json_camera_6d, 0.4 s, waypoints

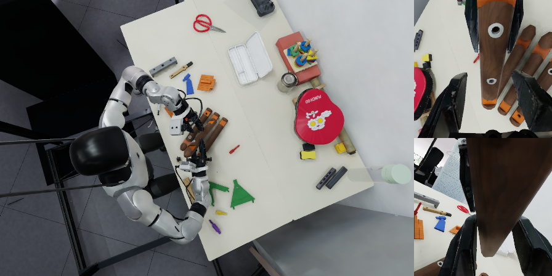R -36 12 868, -8 -99 -8, 82 -2 -58, 30. L -38 -29 861, 46 64 62, -82 3 58, 46. Camera 1040, 0 -19 -98
{"right": {"position": [-0.036, 0.012, 0.868], "rotation": [-0.572, 0.107, -0.813, 0.817, -0.017, -0.577], "gripper": 0.030}, "left": {"position": [-0.038, -0.029, 0.861], "rotation": [-0.345, 0.771, -0.536, -0.817, 0.034, 0.576], "gripper": 0.046}}

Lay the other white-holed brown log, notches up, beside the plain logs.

{"right": {"position": [-0.036, 0.012, 0.868], "rotation": [-0.571, 0.108, -0.814, 0.817, -0.017, -0.576], "gripper": 0.017}, "left": {"position": [-0.027, -0.011, 0.882], "rotation": [-0.339, 0.770, -0.541, -0.816, 0.046, 0.577], "gripper": 0.044}}
